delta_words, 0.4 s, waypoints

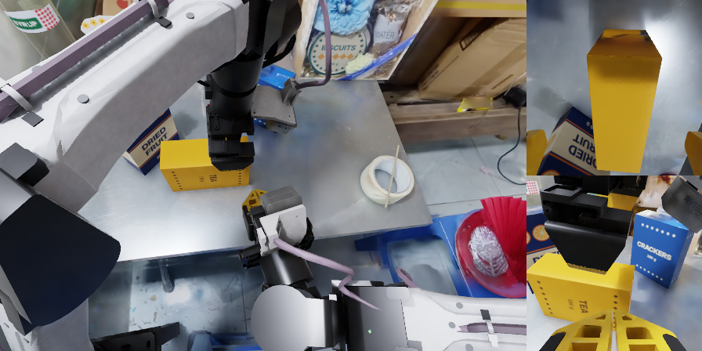R 25 383 138, -33 17 93, 94 -2 34, 0. L -26 389 252, -10 99 5, 14 6 -99, 91. Camera 551, 8 91 41, 100 -9 0

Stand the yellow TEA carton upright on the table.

R right 0 tipaway 0 L left 3 down 68 near 3 tipnear 2 cw 1 open 1
